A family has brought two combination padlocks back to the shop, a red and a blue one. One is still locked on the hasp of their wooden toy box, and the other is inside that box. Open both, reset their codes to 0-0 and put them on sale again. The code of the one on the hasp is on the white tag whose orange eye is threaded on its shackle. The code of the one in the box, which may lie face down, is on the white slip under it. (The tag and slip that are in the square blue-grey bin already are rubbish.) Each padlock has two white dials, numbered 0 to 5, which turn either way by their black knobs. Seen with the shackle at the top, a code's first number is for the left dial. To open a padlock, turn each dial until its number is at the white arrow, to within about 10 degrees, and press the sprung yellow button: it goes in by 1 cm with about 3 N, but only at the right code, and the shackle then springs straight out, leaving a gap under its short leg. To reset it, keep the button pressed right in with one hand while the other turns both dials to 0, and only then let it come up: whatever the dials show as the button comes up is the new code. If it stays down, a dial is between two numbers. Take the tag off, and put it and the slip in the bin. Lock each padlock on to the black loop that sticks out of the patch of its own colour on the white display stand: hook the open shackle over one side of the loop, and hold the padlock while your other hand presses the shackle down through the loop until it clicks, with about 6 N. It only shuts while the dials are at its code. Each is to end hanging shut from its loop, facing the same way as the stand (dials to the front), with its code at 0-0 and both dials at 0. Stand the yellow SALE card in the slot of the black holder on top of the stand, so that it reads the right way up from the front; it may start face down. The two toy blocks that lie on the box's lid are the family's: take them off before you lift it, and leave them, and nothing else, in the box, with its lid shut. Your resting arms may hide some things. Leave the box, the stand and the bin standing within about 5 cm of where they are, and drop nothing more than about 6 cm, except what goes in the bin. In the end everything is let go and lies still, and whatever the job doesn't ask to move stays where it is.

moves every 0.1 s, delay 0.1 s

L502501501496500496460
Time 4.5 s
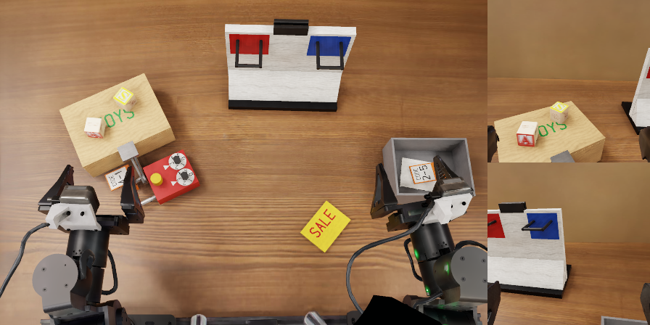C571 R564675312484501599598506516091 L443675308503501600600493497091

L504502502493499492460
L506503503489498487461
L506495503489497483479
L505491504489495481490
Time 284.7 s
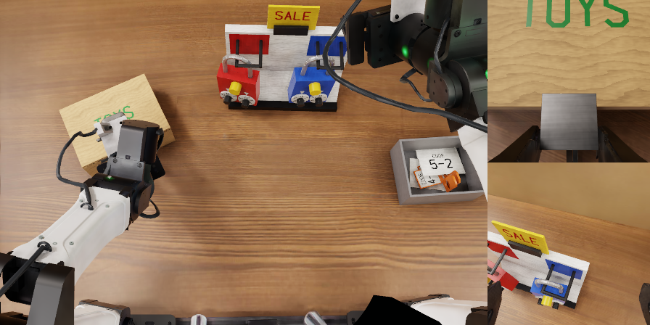C571 R545641355478560576596500528090 L444713327472578556589499545034

L500498500
L500498501
L500498501
L500498501
L500498501501501500522
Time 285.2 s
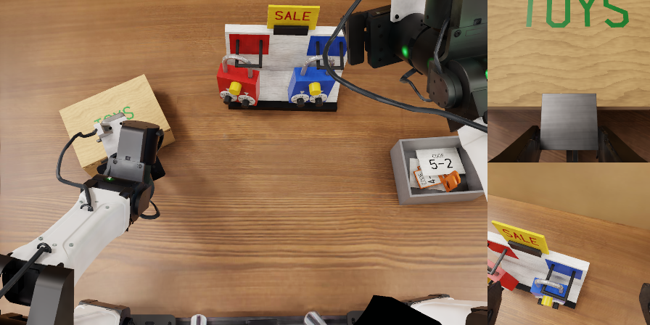C571 R545641355478560576596500528090 L444713326472578556589499545034

L500498501501501500522
L500500500500500500513
L500504500
L500504500
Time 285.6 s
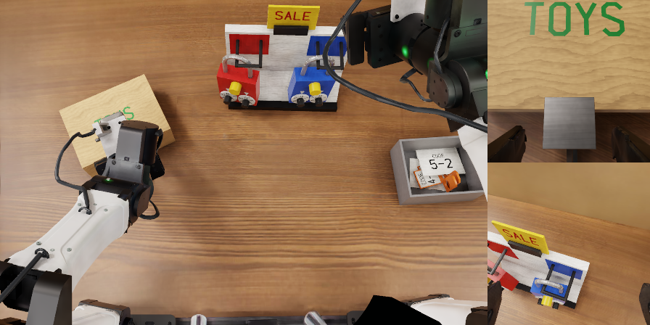C571 R545641355478560576596500528090 L444712327472577557589499546055

L501504500
L503494499501501499500
L505484499503501499500
L508472492503501498500
L511463489504500498500
L511462491506499498500
L510462496507498497500
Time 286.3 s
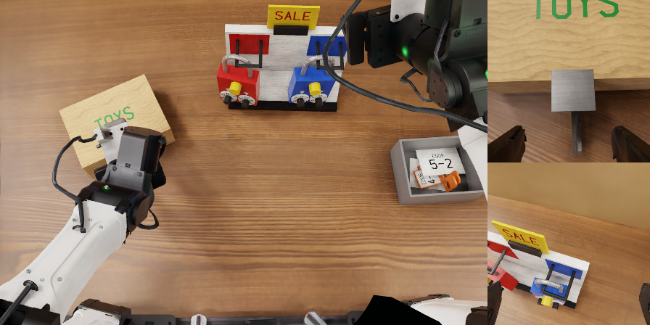C571 R545641355478560576596500528090 L447706320474579556591500542055

L506469499506497497500
L504475502506497498500
L503484504504497498500
L501490504503498499500
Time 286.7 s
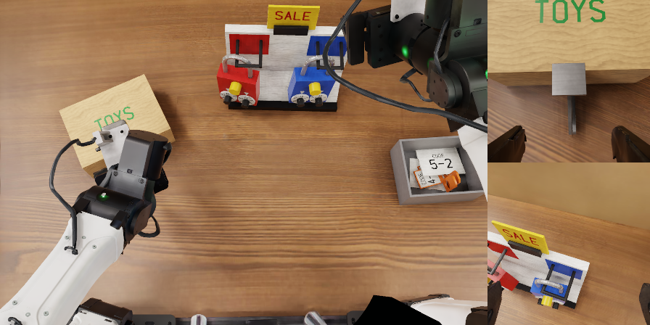C571 R545641355478560576596500528090 L448702317473578557590499543055

L500493504502498499500
L500496503501498499500
L500498502500499500500
L500497502
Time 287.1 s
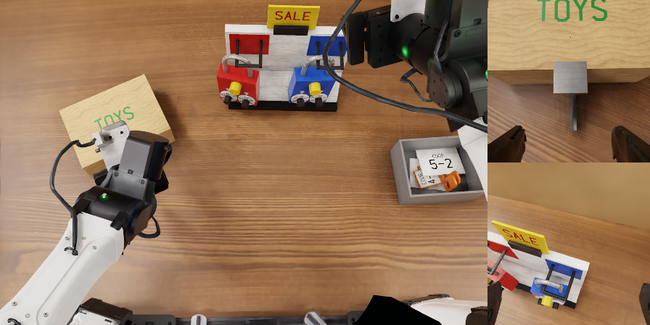C571 R545641355478560576596500528090 L448702317473578557590499544055

L500497502
L500497502
L500497503
L500497503
L501496503
L501495503
L501495504
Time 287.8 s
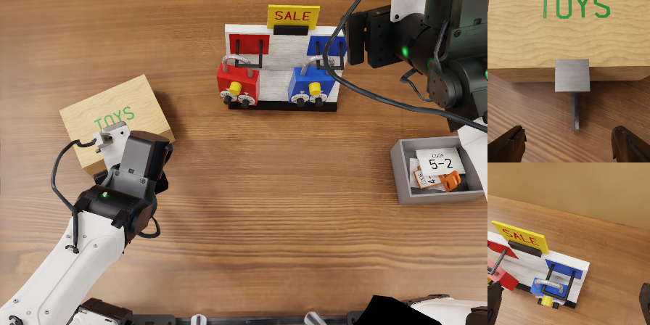C571 R545641355478560576596500528090 L448702317473578556590500544055

L501497502
L501498501
hold
hold
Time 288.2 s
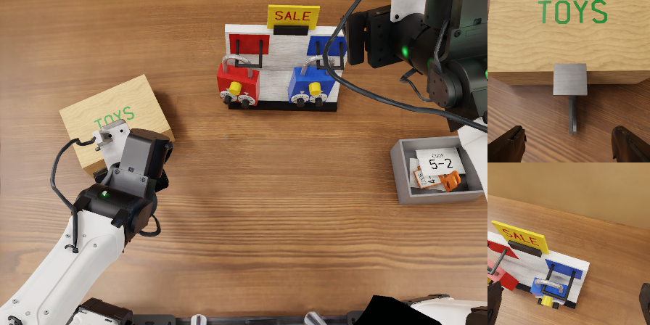C571 R545641355478560576596500528090 L448701318473578556589499545055

hold
hold
hold
hold
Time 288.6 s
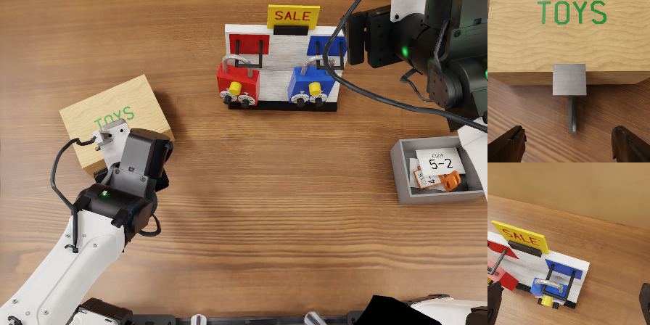C571 R545641355478560576596500528090 L448701318473578556589499545055

hold
hold
hold
hold
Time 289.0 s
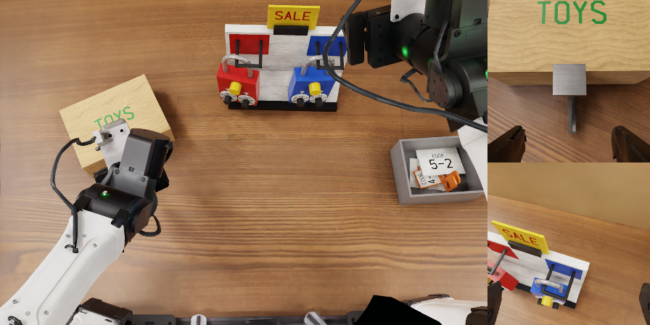C571 R545641355478560576596500528090 L448701318473578556590499545055

hold
hold
hold
hold
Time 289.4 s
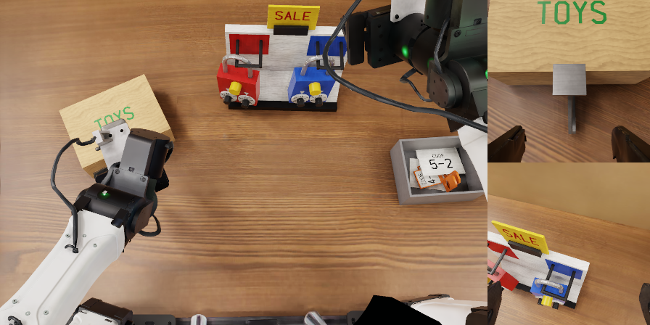C571 R545641355478560576596500528090 L448701318473578556590499545055

done
